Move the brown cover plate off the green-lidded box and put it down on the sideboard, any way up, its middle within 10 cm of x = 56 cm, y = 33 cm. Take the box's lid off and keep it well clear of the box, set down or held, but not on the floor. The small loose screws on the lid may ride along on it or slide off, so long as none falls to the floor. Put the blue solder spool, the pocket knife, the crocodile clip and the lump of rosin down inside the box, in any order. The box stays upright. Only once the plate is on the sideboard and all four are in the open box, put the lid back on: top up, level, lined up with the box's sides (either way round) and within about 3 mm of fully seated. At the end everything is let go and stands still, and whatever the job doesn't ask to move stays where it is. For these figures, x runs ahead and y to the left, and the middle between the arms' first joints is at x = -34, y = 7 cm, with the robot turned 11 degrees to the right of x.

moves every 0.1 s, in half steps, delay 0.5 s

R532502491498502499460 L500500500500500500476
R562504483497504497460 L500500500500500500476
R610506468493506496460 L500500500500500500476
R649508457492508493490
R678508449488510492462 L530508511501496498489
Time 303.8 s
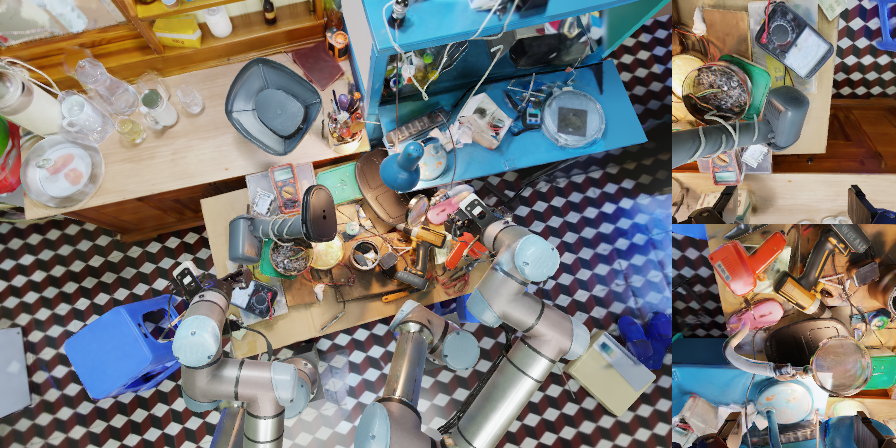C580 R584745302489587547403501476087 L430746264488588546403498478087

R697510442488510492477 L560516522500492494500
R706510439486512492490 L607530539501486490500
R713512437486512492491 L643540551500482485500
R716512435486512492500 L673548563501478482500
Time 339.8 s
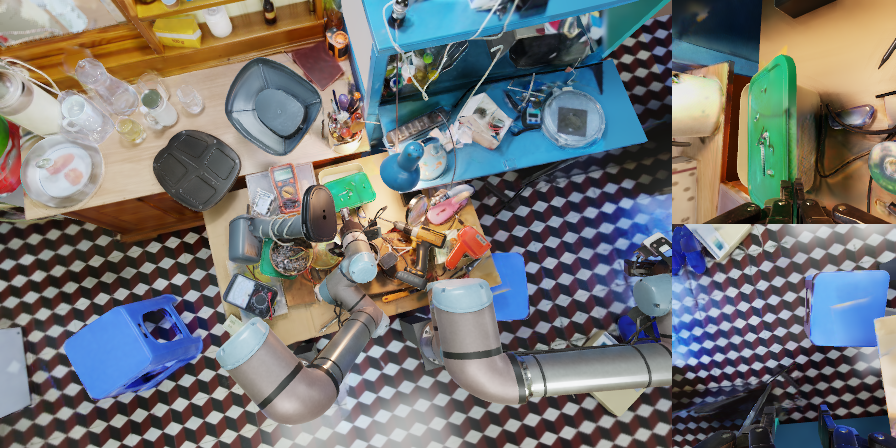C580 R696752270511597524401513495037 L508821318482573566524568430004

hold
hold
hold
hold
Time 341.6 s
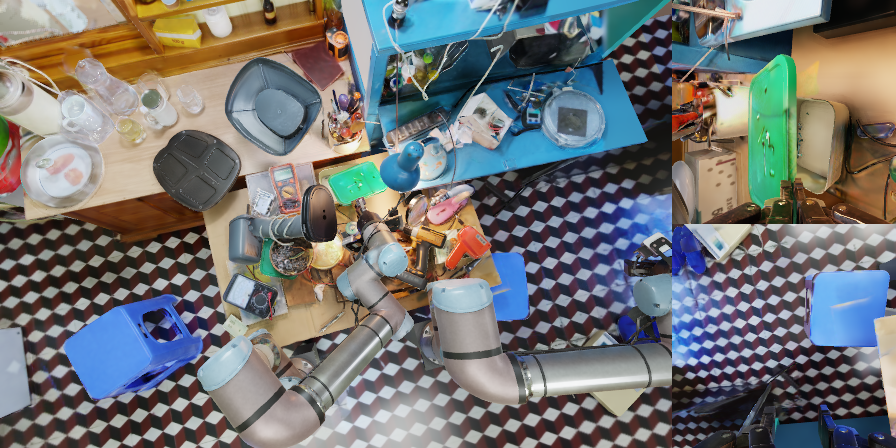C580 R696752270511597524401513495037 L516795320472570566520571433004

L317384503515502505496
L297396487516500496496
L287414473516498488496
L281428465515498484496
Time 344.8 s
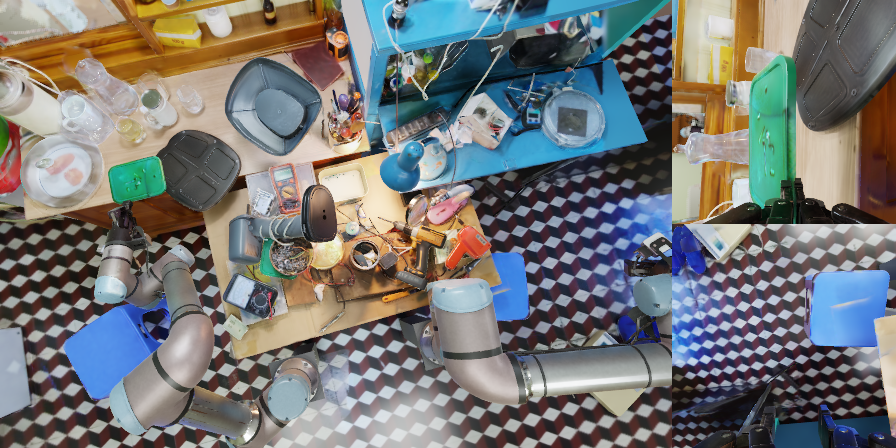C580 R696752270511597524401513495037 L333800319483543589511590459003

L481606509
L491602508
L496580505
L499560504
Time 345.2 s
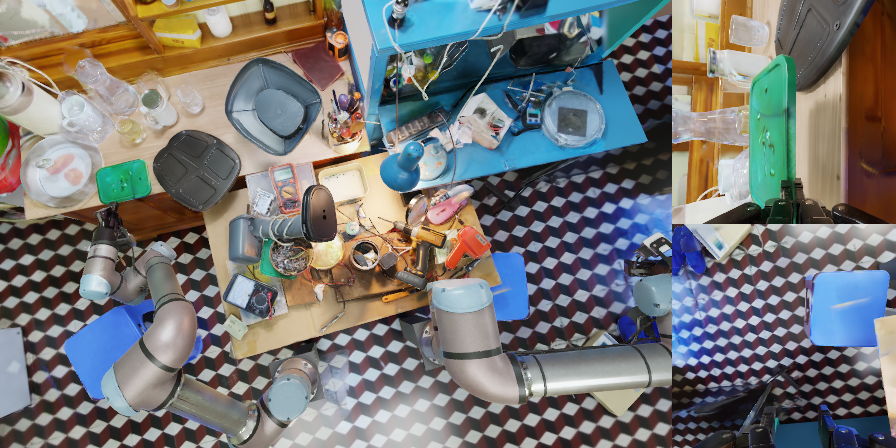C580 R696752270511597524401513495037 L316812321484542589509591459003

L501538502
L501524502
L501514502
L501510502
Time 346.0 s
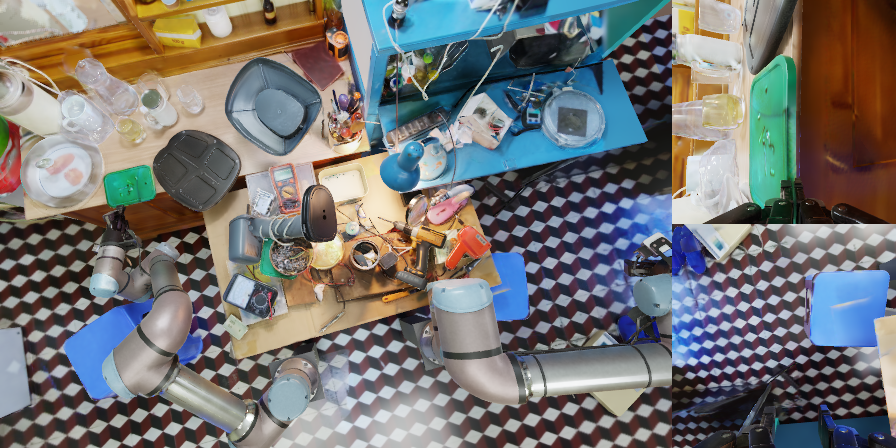C580 R696752270511597524401513495037 L312829322484542589509591459003

hold
hold
hold
L500500500500502500540
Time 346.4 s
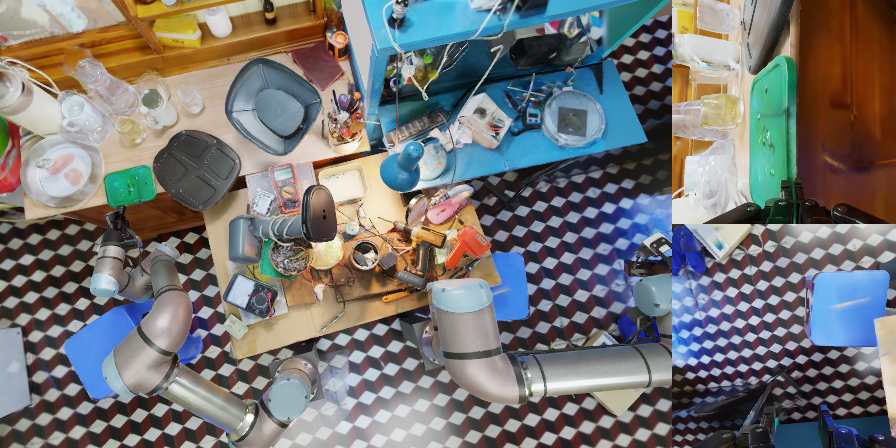C580 R696752270511597524401513495037 L312830322484542589509591459003

L500500500500502500540
L500500500500502500540
L498500499500500500540
L498498499500500500540
L498498499500500500534
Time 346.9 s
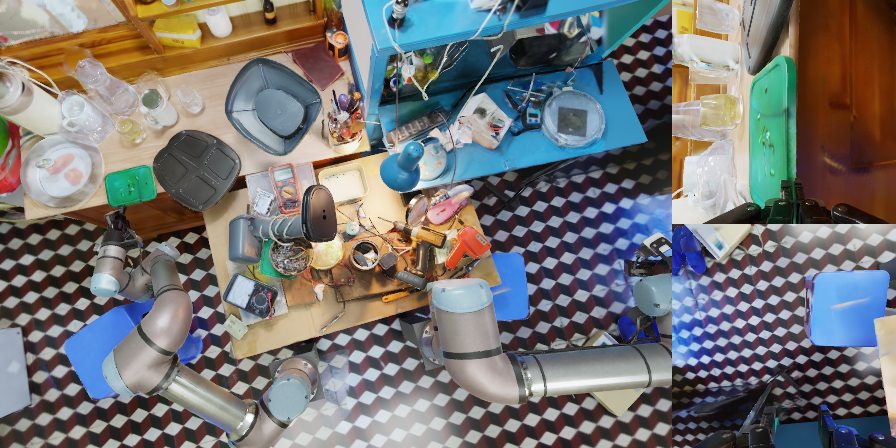C580 R696752270511597524401513495037 L313830322484542589509591459003

L498498499500500500520
L498498499500500500519
L500498500500500500510
hold
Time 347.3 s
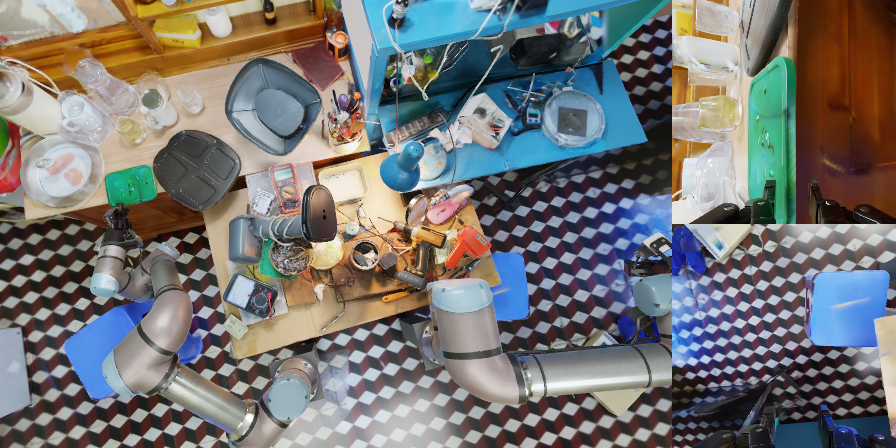C580 R696752270511597524401513495037 L313831323485542589509591459042

hold
hold
hold
hold
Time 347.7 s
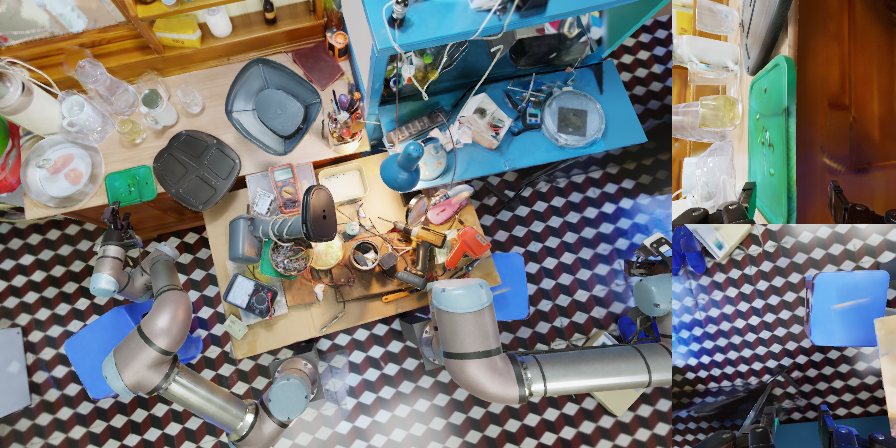C580 R696752270511597524401513495037 L313831322485542589509591459062

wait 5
L506488475
L512476452
L532462443498504506500
L547454441497506510500
L586438451492514519500
L617428460490520526500
L650412468488526534500
L674402471484530539500
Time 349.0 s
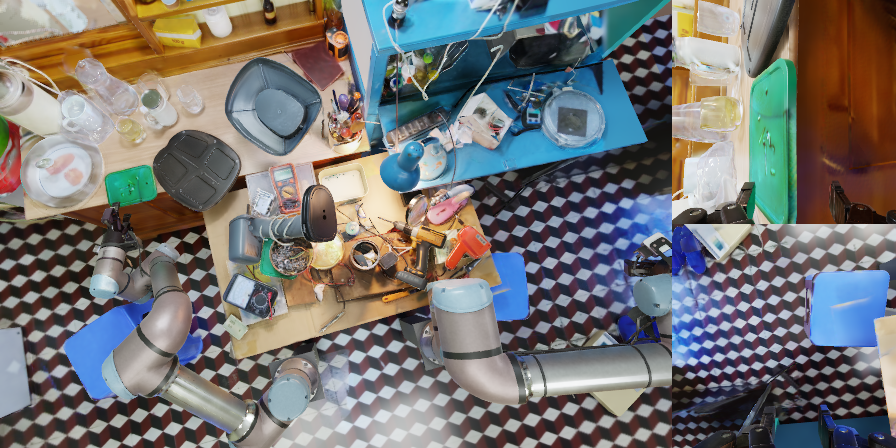C580 R696752270511597524401513495037 L313829320485542589509591459062

L690396472483532543500
L698392472482532545500
L705392472480534544500
L707392472480534546500
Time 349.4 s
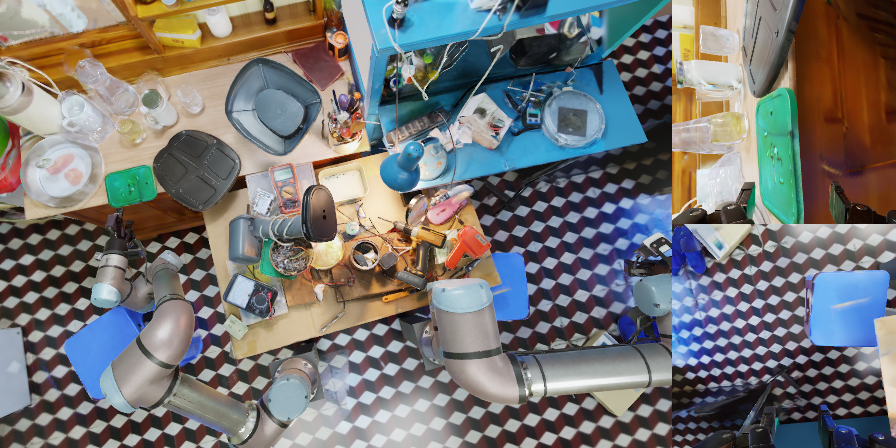C580 R696752270511597524401513495037 L322822314486544589501590456062

L707394470478536546500
L707396470478536546500
L710398469476538545500
L712402470474538546500
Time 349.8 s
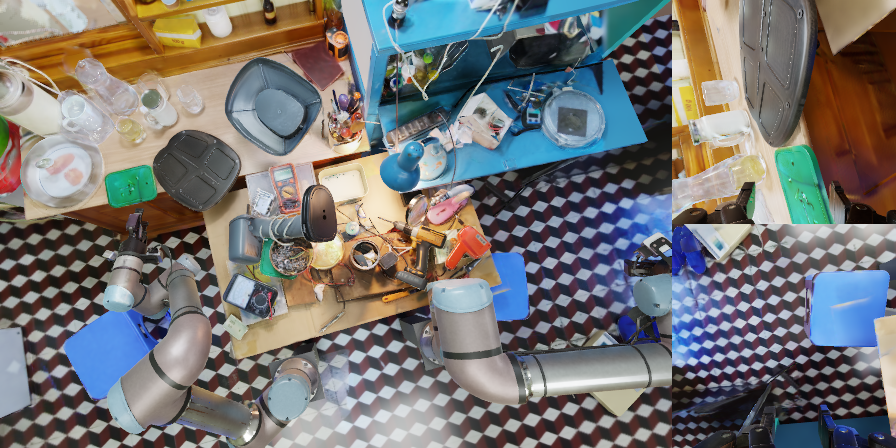C580 R696752270511597524401513495037 L344810311490547587480585452062

L713406472472538546500
L715410473472538546500
L718416478470538543500
L719420480471538541500
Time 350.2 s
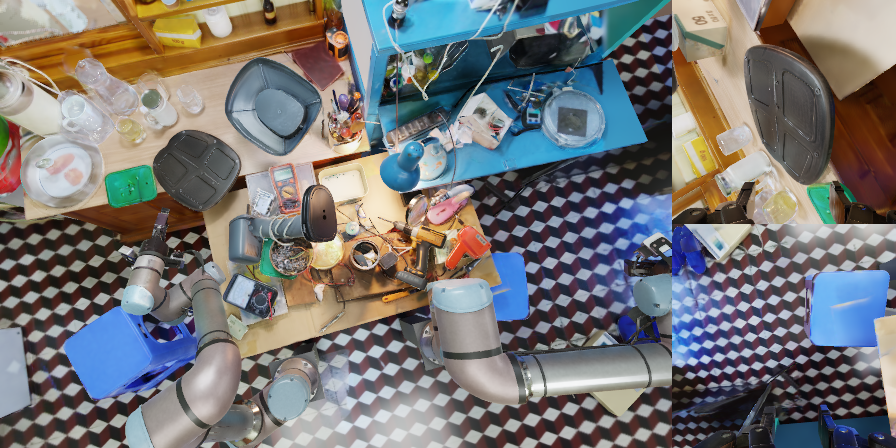C580 R696752270511597524401513495037 L369796308493553584458575449062

L720424483471538541500
L722426485471538539500
L722426485472540538500
L721424487473540536500
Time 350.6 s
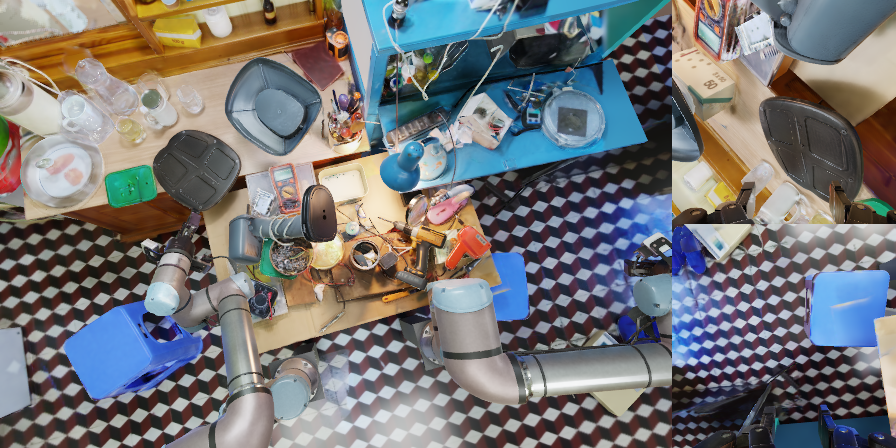C580 R696752270511597524401513495037 L395784306495561579437559450062

L721422487471540535500
L721422487471540535500
L723428488469542534500
L724434490466544536500
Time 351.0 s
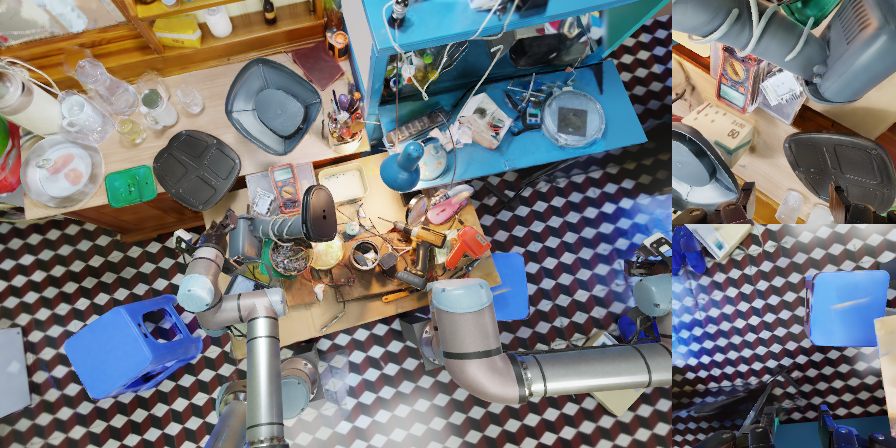C580 R696752270511597524401513495037 L422775304496570571421541455062

L723454496464546535500
L718472499464546535500
L706504503463546533500
L696530509464546531500
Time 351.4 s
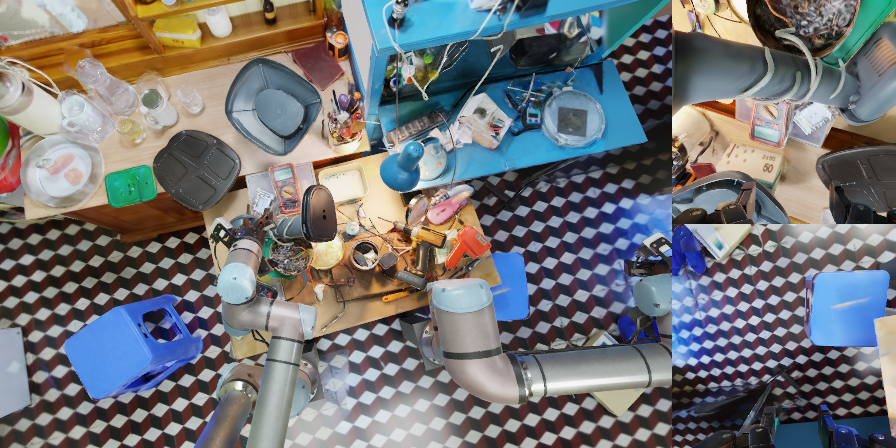C580 R696752270511597524401513495037 L449766303496578563409524465062

L688568513462548528500
L683600517460550528500
L671632520458554527500
L661654521456556527500
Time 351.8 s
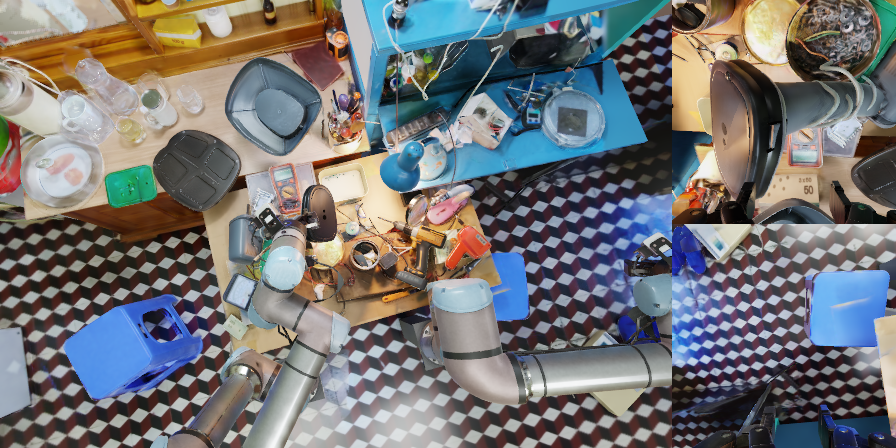C580 R696752270511597524401513495037 L475760303495585552402506481062

L634674519455556524500
L614686518456554520500
L581694514457550518500
L559700513458548515500
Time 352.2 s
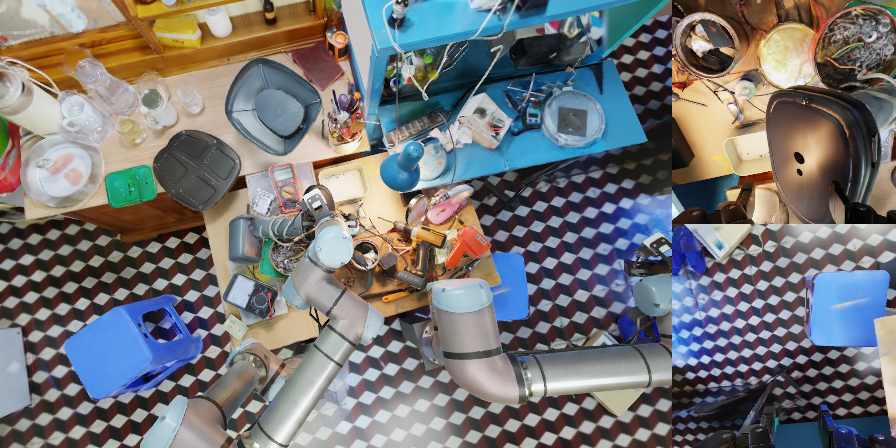C580 R696752270511597524401513495037 L498766304493592539400493501062

L533704510459546513500
L513710506457544510500
L496700501460538509500
L485690495462534509500
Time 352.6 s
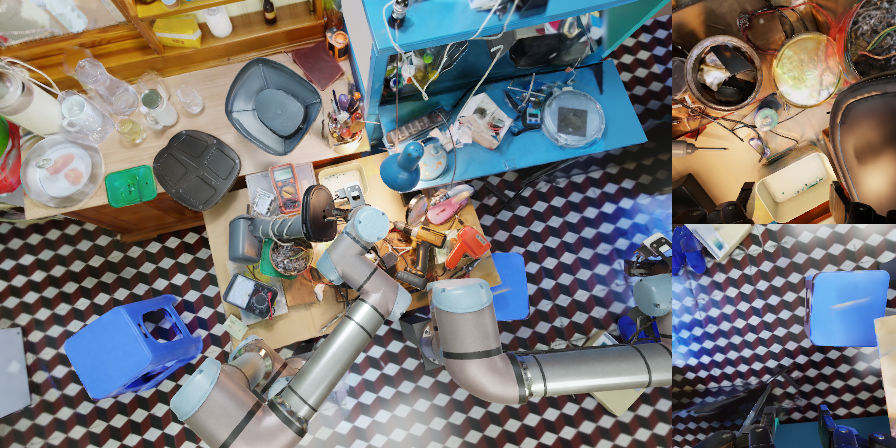C580 R696752270511597524401513495037 L515786307491597524405485525062

L481662494469528507500
L480640492473524506500
L483598493482516505500
L487564494487510502500
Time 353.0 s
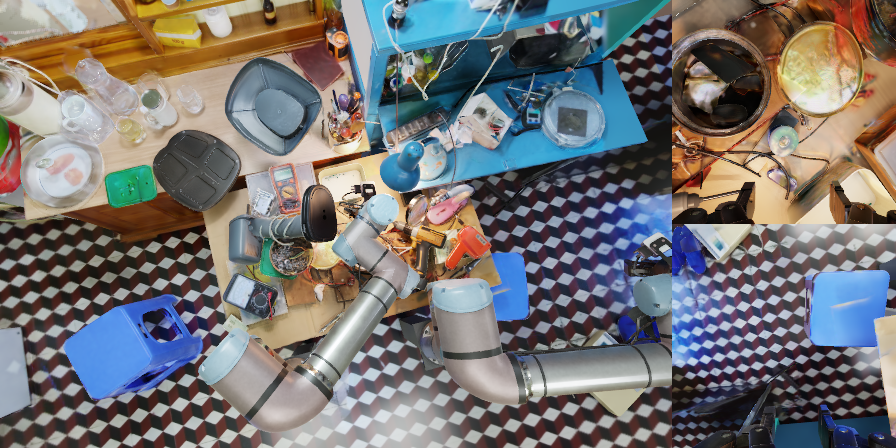C580 R696752270511597524401513495037 L521810308488599509412486546062

L493538496493506502500
L494520498
L498512499
L498508499
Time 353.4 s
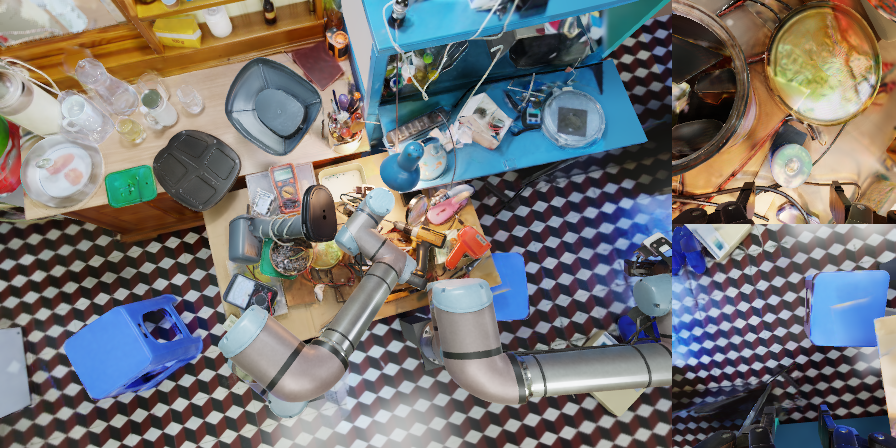C580 R696752270511597524401513495037 L519831307485599496420491559062

L498506499
hold
hold
hold
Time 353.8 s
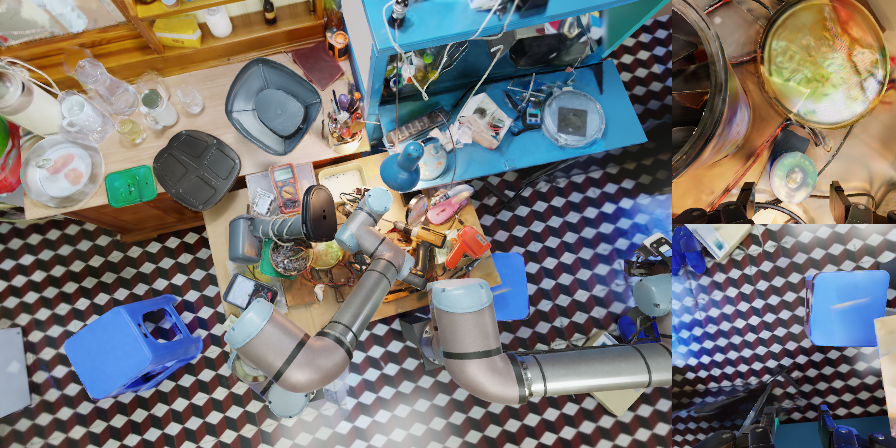C580 R696752270511597524401513495037 L518835307484599494422492562062

hold
hold
L496522499
L492546498
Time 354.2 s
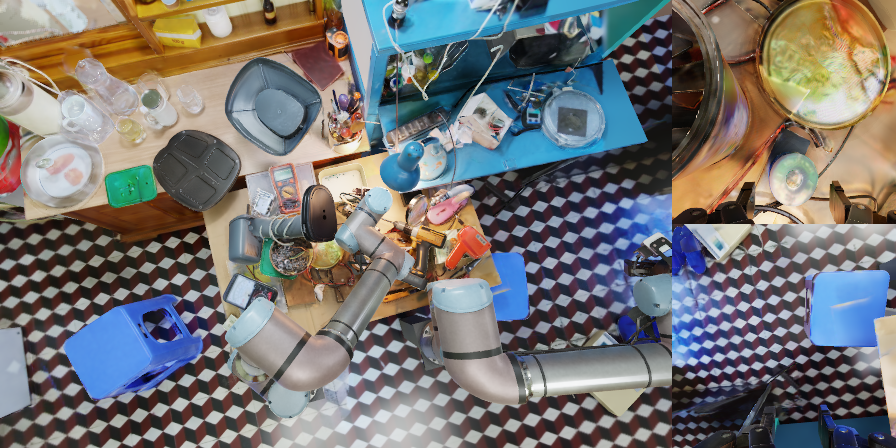C580 R696752270511597524401513495037 L518836307484598493422492562062

L490562497
L489570495
L491558495
L493544496
L494528498
L496516499
L498508499
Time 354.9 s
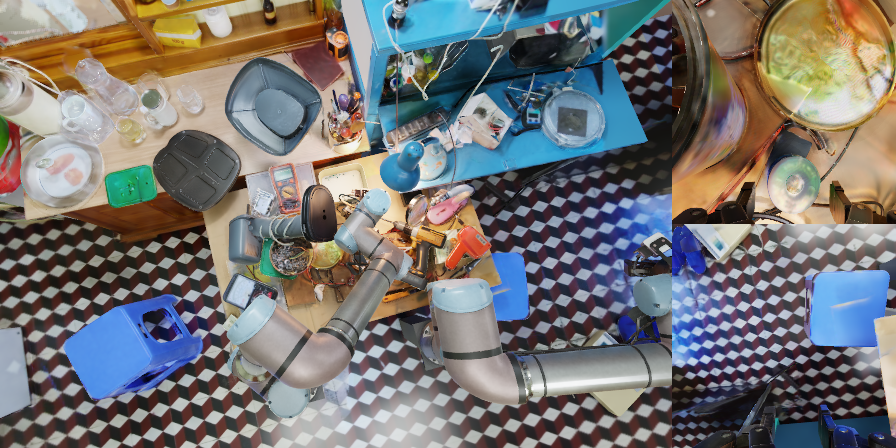C580 R696752270511597524401513495037 L517840307484598493422492562062

L498504499
hold
hold
hold
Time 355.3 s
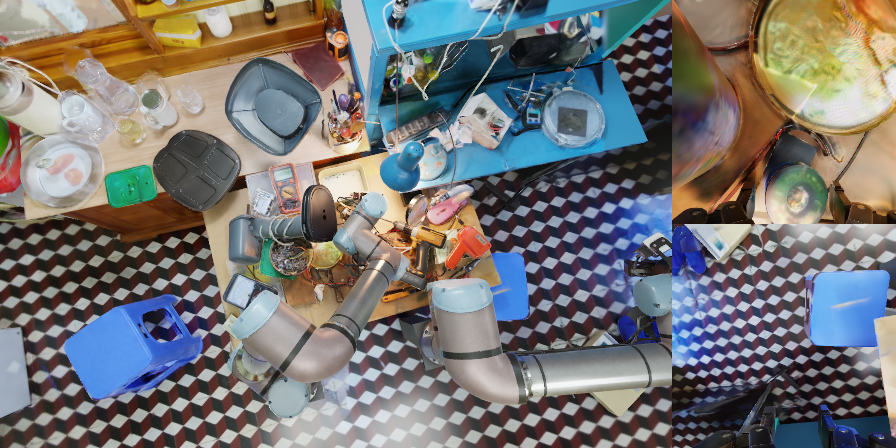C580 R696752270511597524401513495037 L516846306484599493422492562062

hold
L500500500500500500460
L502500501500500500460
L502500501500500500460
hold
L502500501500500500460
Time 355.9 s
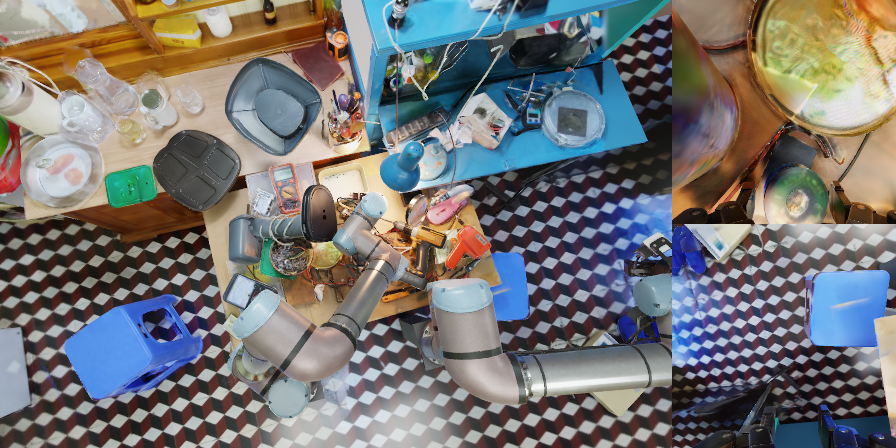C580 R696752270511597524401513495037 L516847306484598493422492562062

L502500501500500500460
L500500500500500500460
hold
hold
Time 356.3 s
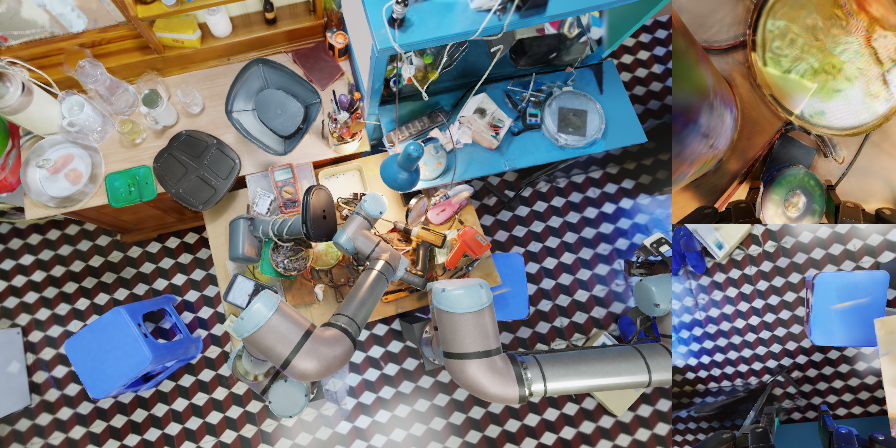C580 R696752270511597524401513495037 L516847306484598493422492562051

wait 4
L502476501
L502452501
L507434504502500499490
L512420510505502497490
L523424521513512498490
L532432533520520498490
L536436546526540504490
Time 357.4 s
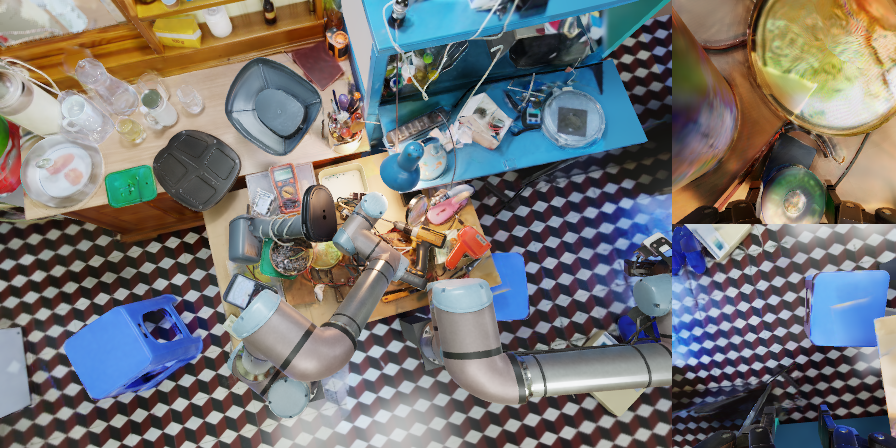C580 R696752270511597524401513495037 L516847306484598493422492562051

L537438557530556511490
L521440563527580523490
L503440566521598534490
L478440565511616547490
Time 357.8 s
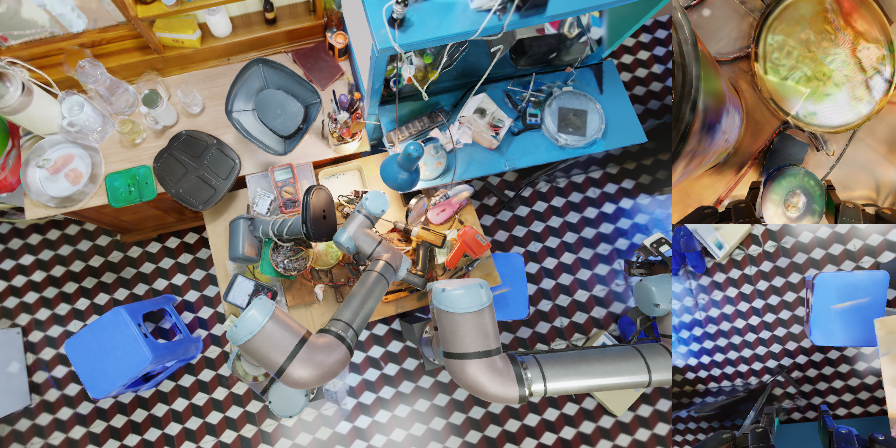C580 R696752270511597524401513495037 L517839307484599495423491563051

L460440563502628557490
L452446569494636567490
L448452574491640572490
L452464584490640576490
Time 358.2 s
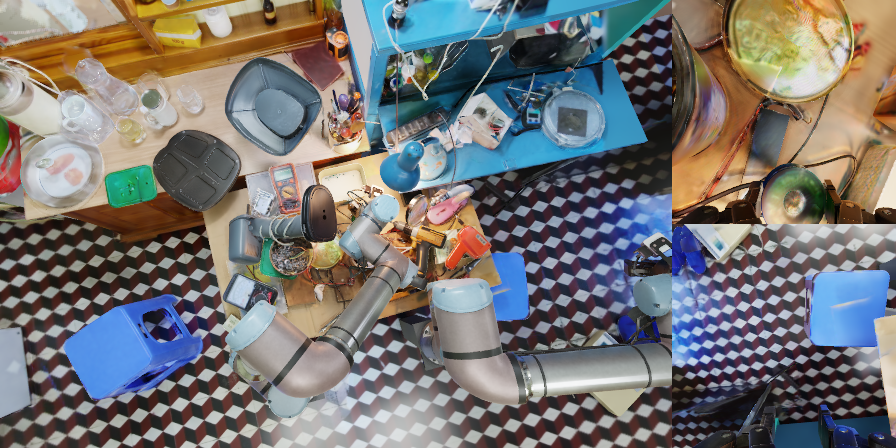C580 R696752270511597524401513495037 L521832313481598510438481576051

L455476593492640577490
L459496596488632576490
L461510595486624573490
L461528582484606568490
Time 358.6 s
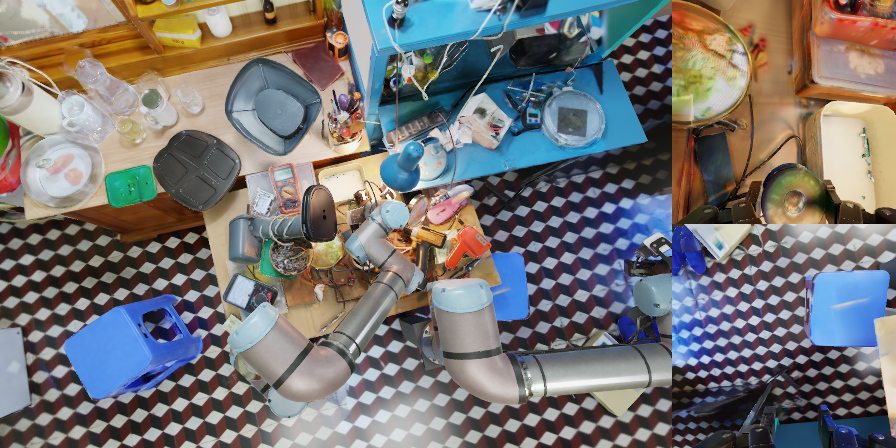C580 R696752270511597524401513495037 L517826321469592525489470595051

L462542570483592564490
L461560547482576553490
L461574526480564544490
L461578520483546530490
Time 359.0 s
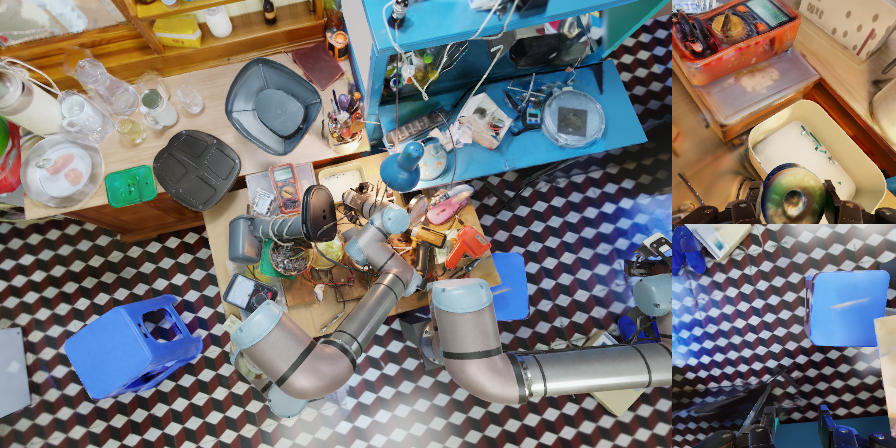C580 R696752270511597524401513495037 L512823331462582543551480584051

L461580518485532521490
L463576526490518512490
L465572533494510507490
L472556531497506503490
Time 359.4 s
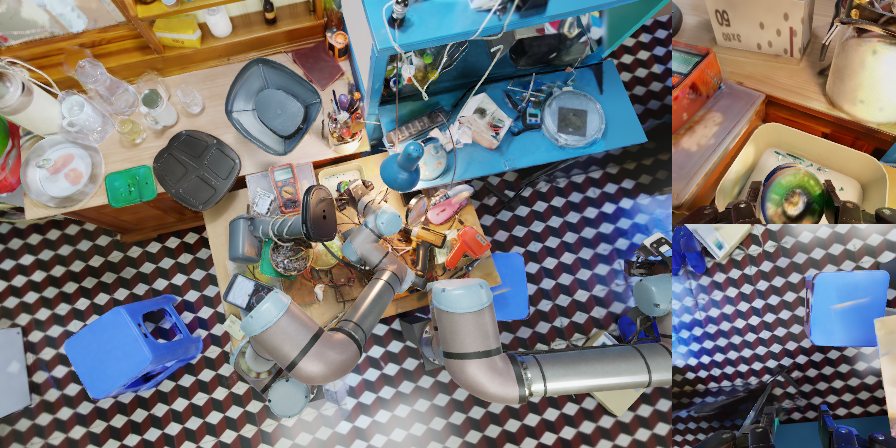C580 R696752270511597524401513495037 L507827340461575553583504556051

L479540527
L488524517
L493514510
L496506505
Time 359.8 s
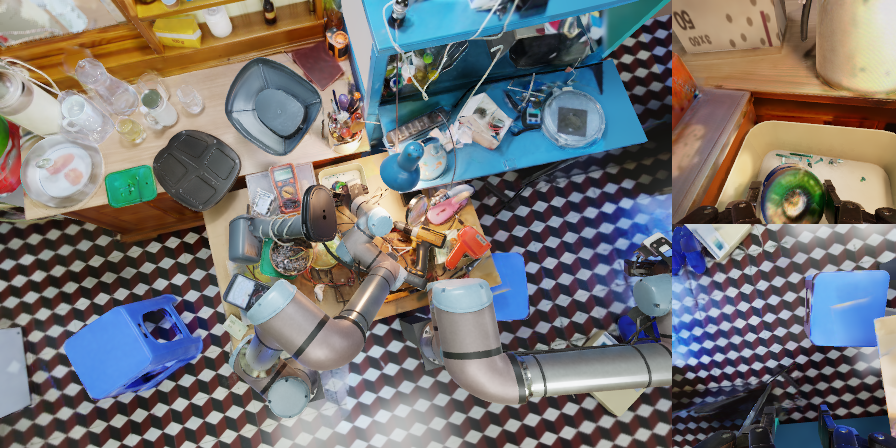C580 R696752270511597524401513495037 L503837342461575554589516542051

L499502504
hold
hold
hold
